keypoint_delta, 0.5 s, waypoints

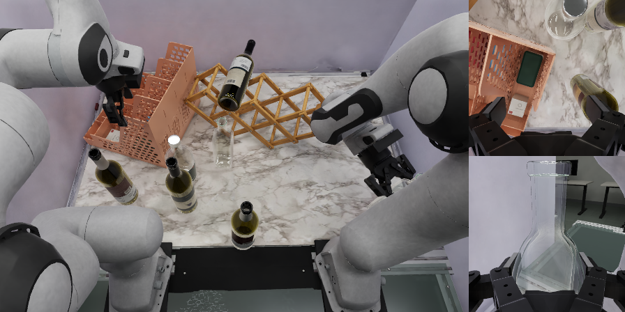R 459 731 301, 53 21 -82, -84 1 -54, 60. L -280 620 493, 0 100 1, 2 1 -100, 85. Camera 935, 1 87 50, 100 -1 0

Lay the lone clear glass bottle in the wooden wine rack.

R366452561367583460425568529
